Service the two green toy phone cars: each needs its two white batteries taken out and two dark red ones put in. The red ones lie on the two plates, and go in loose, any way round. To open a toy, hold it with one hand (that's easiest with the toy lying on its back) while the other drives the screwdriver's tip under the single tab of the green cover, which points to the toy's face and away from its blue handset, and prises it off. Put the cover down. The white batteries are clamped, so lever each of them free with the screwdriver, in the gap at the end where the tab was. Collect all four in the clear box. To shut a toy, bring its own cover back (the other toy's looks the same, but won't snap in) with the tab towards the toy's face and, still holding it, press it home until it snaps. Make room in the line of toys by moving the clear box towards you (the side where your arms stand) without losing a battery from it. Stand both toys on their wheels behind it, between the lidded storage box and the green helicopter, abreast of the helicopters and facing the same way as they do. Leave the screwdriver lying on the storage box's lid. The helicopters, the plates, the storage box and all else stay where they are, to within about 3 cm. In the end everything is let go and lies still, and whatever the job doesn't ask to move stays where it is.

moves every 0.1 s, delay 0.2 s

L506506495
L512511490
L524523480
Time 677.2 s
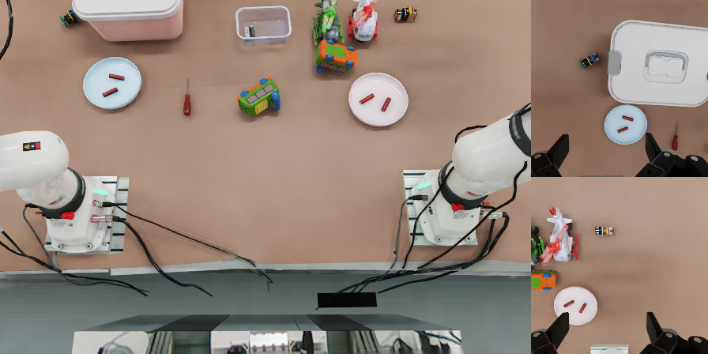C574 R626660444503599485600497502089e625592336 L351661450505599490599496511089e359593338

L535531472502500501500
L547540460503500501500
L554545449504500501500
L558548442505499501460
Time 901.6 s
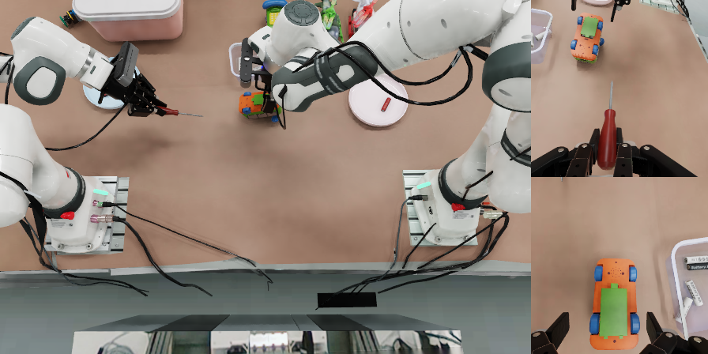C574 R496730378481598503504498600089e588599326 L425725365564576485503477403023e291631319

R477492511501501472467 L502496498
R478500512501500476484 L503496498
R482504512501500482500 L503495498
R485504511501500486500 L503495499e490520497
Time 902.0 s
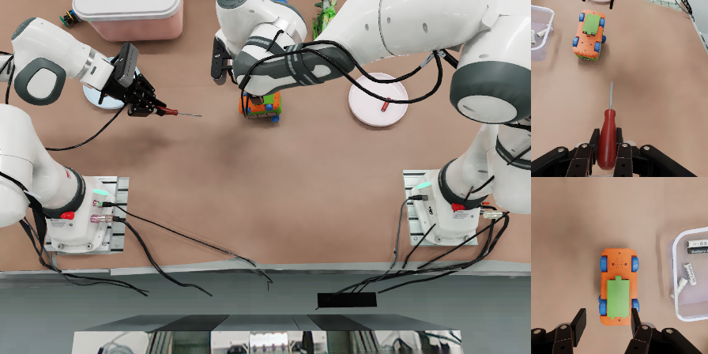C574 R493722377514599501505499600055e579604325 L425726366563577485504478403023e291631319

R489502509500499492500 L502496499e491518497
R492500506500499496500 L502496500
R494498504 L502497500
R496497502
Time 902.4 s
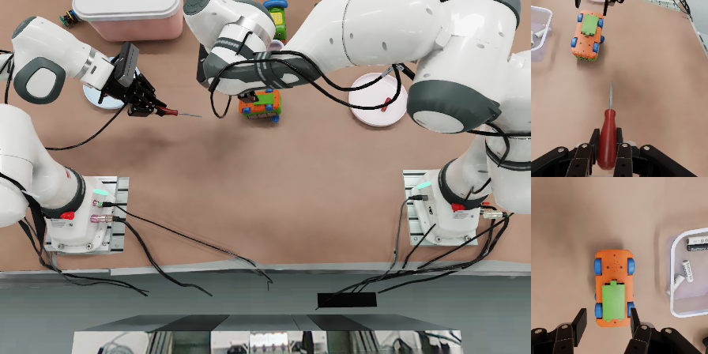C574 R490724379528596501506497600054e569612326 L425725365563576484503477403023e289634319

R497498502 L498502500
R497499502 L497503500
R498501502 L497503500
R499502502 L498503500
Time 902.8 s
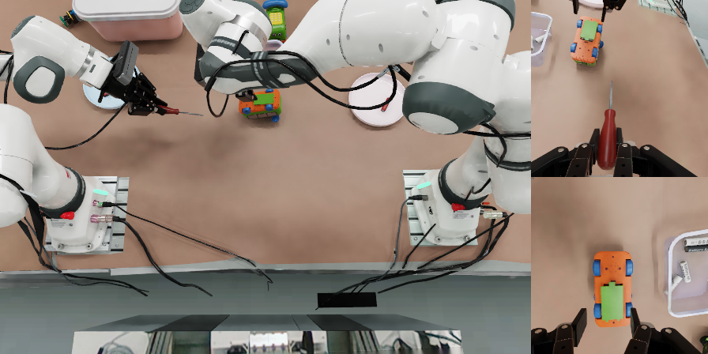C574 R489723379528596502506497600054e568613326 L426724365565575484503477403023e288637319

R500503501 L498503500
L498503500
L498503500
L498503500
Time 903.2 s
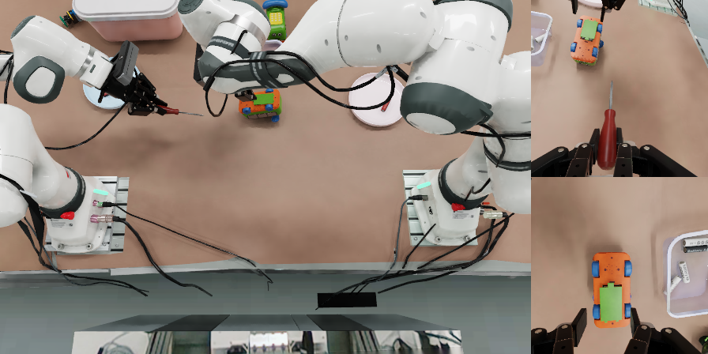C574 R489723380529596502506497600054e567614326 L426724365564575484503477403023e288637319

R499499499 L498503500
R499499499 L498503500
R499499498 L498502500
L498502500
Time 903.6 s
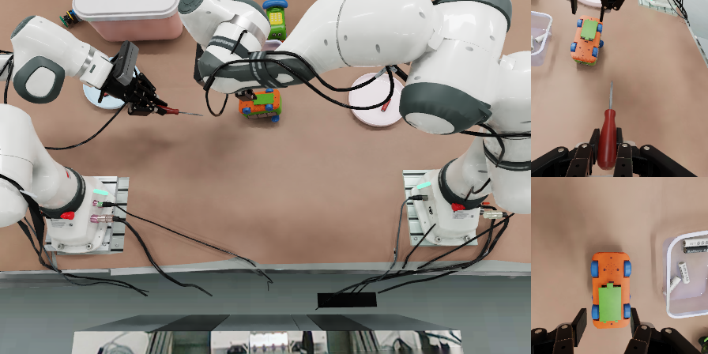C574 R489723380529596502505497600054e567614326 L426724365564575484503477403023e288637319

hold
hold
hold
hold
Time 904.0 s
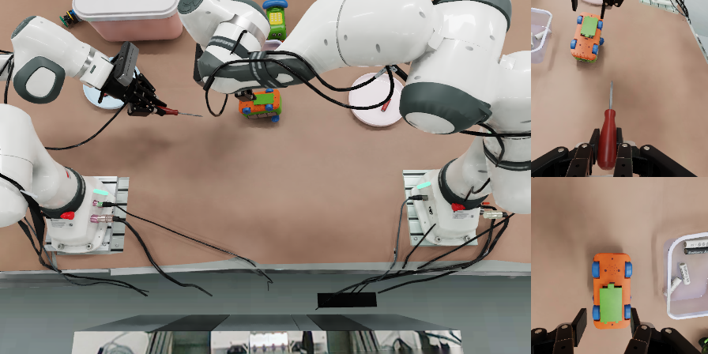C574 R489724380529596501505497600054e567614326 L425725365563576484503477403023e288636319

L501498500
L501498500
L501498500
L501498500
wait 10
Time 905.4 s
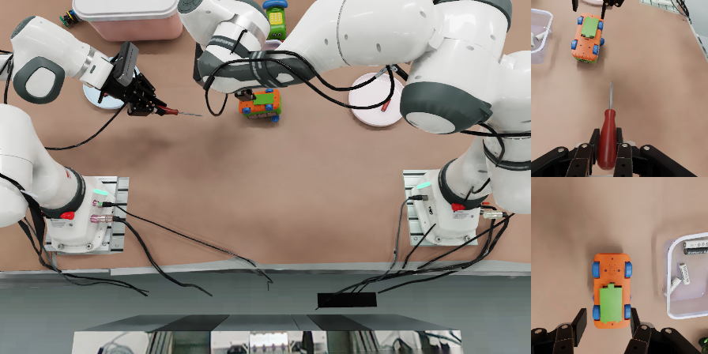C574 R488723380528596501505497600054e567614326 L425725365564576484503477403023e289636318

hold
R502511500
R502521500498501500500
R503529500
R501535502498501501500
R500535502498501502500
R499533501498501503500
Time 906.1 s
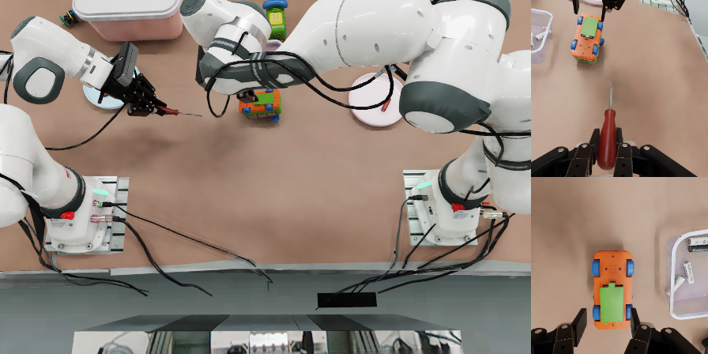C574 R490726380530595500505498600054e567614327 L425725365564576484503477403023e289636318

R498528499498501503500
R498524498498501503500
R497519497498501503500
R496516497498501503500
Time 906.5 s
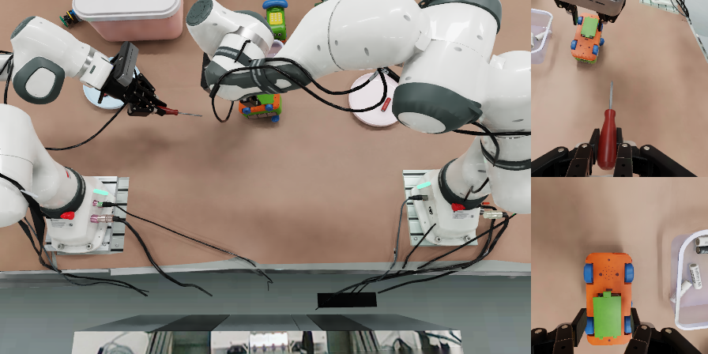C574 R492734380530595500505498600054e565616327 L425725365564576484503477403023e289636318

R496513498498501503500
R495511498498501503500
R494510499498501503500
R494510499498501503500
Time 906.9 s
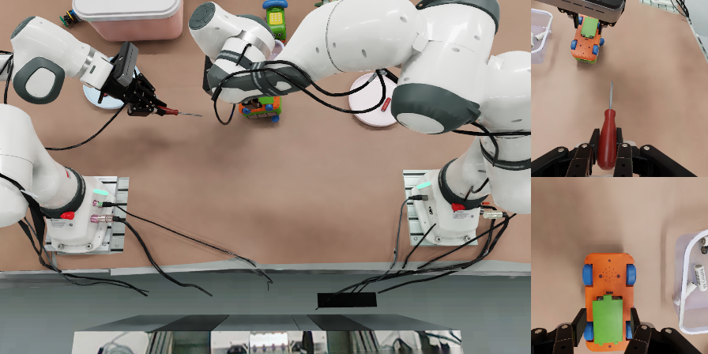C574 R493736380530595500505498600054e565617327 L425725365564576484503477403023e289636318

R494509499499501503460
R496508500499500502460
R498506501500500501460
R499503501500500500462
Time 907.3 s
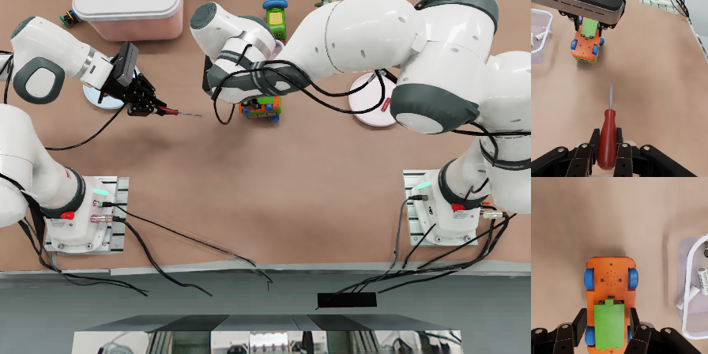C574 R492737380528596499506499600046e565617328 L425725365564576484503477403023e289636318

R499502501500500500464
R499502501500500500464
R499502501500500500464
R499502501
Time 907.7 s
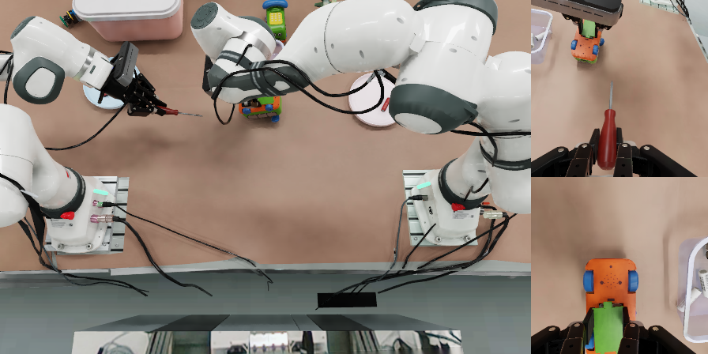C574 R491738380528596498506500600035e565617328 L425725365564576484503477403023e289636318

R499502501
R499502501
R499502500
R499500501
R498497501
R497494501
R496491501
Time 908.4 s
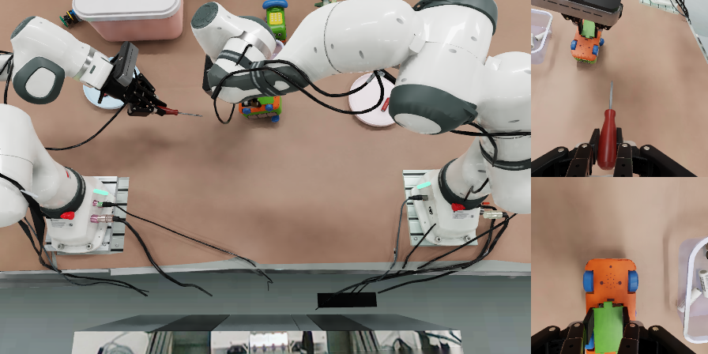C574 R491738380528596498506500600035e564617328 L425725365564576484503477403023e289636318

R494482501
R492474500
R492470500
R494467499
R497473498
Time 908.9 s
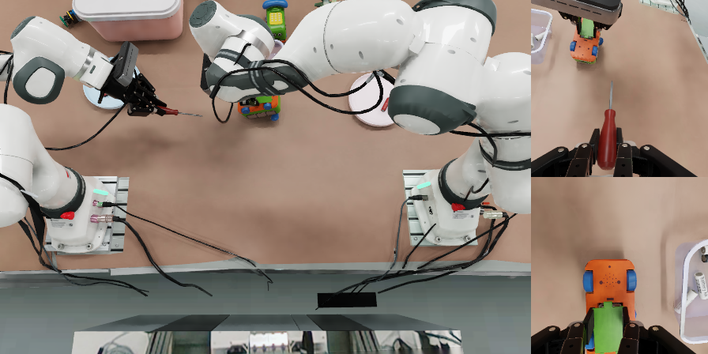C574 R490736380527596499506500600035e564617327 L425725365564576484503477403023e289636318

R501478498
R503483497
R504486497
R505486497
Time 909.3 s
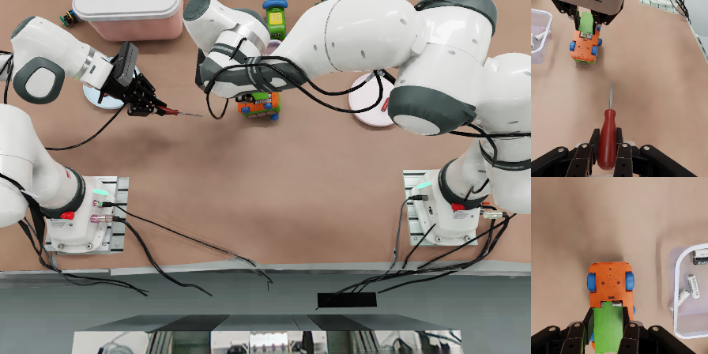C574 R487732381526596499505499600035e564617327 L425725365564576484503477403023e289636318

R504486497e507493503
R503487497
R503489498
R503492499
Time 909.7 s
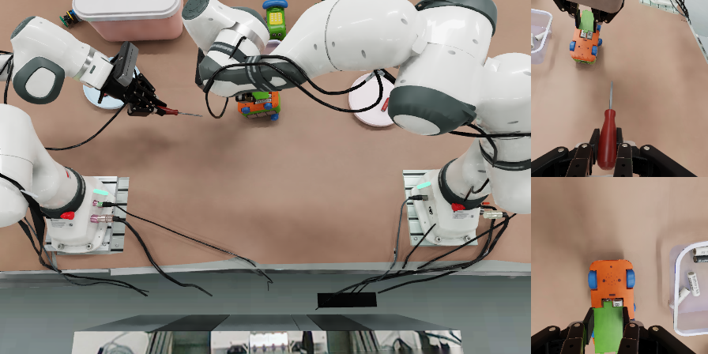C574 R488731380528596499506500600035e564617327 L425725365564575484503477403023e289636318

R503496500
R503500501
R503502502
R503502502
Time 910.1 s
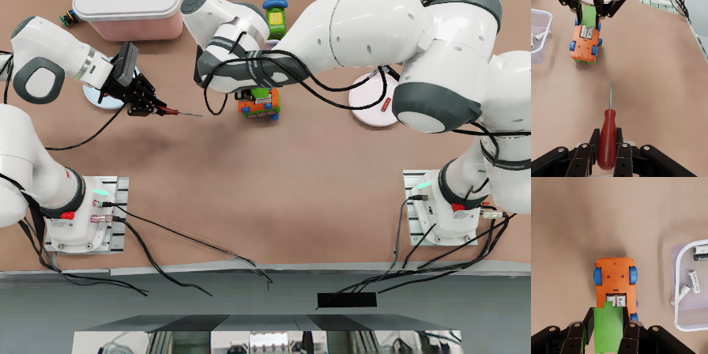C574 R488728379527596497506502600035e566616328 L425725365564575484503477403023e289636318

R503502501
R502502500
hold
hold
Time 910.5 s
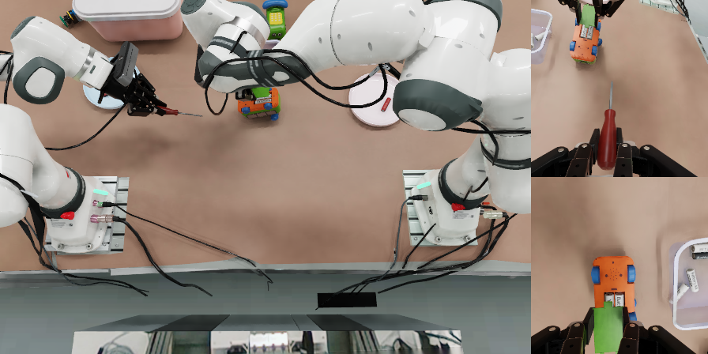C574 R488729380528596498506501600035e566616328 L425725365564575484503477403023e289636318

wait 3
R496492501
R492484501
R482479502501500501490
R474478502501500501490
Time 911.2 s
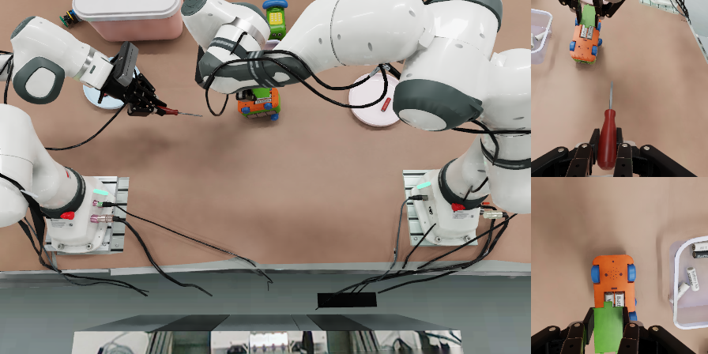C574 R488728380528596498506500600035e566616328 L425725365564575484503477403023e289636318

R460483503501500502490
R449491505500500503490
R437504508500500504490
R428516511499500506490
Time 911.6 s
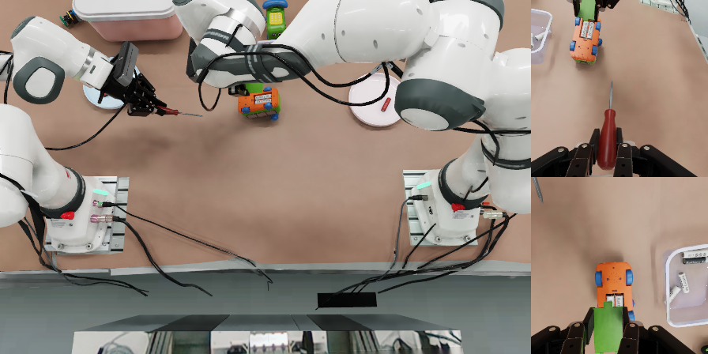C574 R482721380524597500506499600035e565617328 L425725365564575484503477403023e289636318

R429525511498500507490
R434530510497500508490
R447536508496500508490
R457540507496501509490
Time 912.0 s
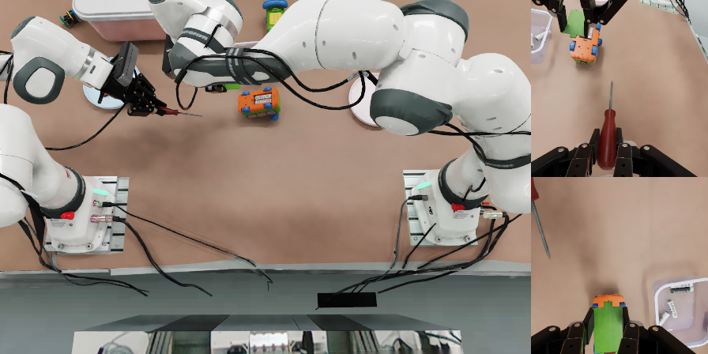C574 R465722383518598503505496600035e559626331 L425725365564575484503477403023e289636318

R471545506496500511490
R481548505496500512490
R497547502496500510490
R510544499495499508490
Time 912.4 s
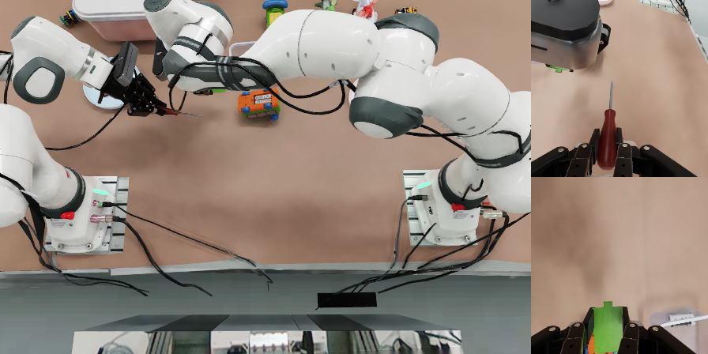C574 R455732387510599504506495600035e554637334 L425725365564575484503477403023e289636318

R515537496495498506490
R515529493495498505490
R511521491494498504490
R507517490494498503490e505494505
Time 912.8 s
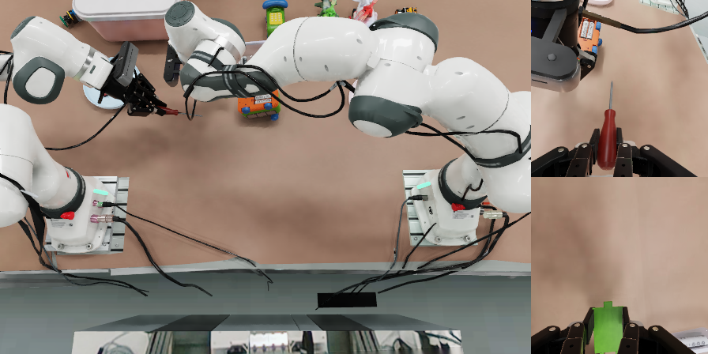C574 R457746390503600505507495600035e554637335 L425725365564575484503477403023e289636318

R503516491495498503490
R501517493495498503490
R501517496496498502490
R501517497497498501490
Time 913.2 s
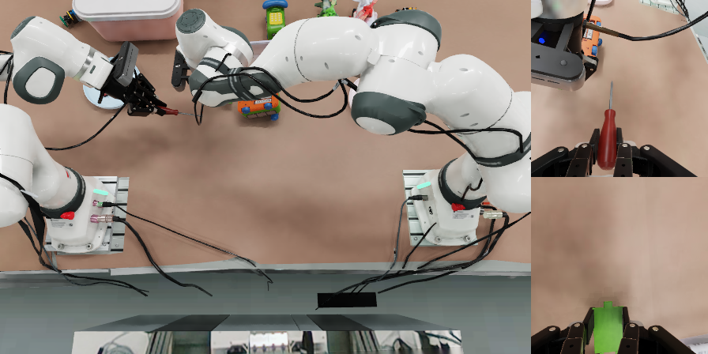C574 R459751389501600503508497600035e555636336 L425725365564575484503477403023e289636318

R500514498497498501490
R498511499497498501490
R497510500497498501514
R497509500498498502514
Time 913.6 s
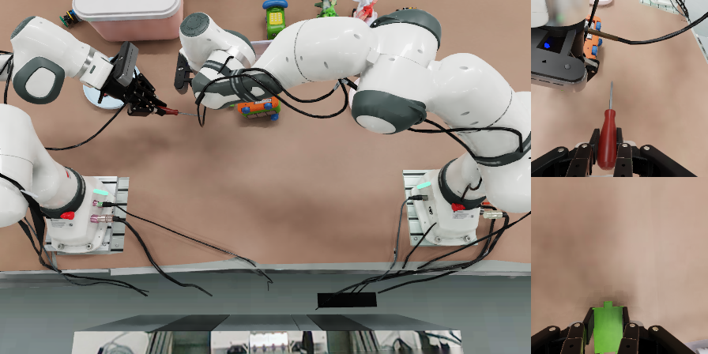C574 R460754388501600502508498600035e555636336 L425725365564575484503477403023e289636318

R497509500498498502514
R497509500497498501509
R497508499497498501500
R496505499
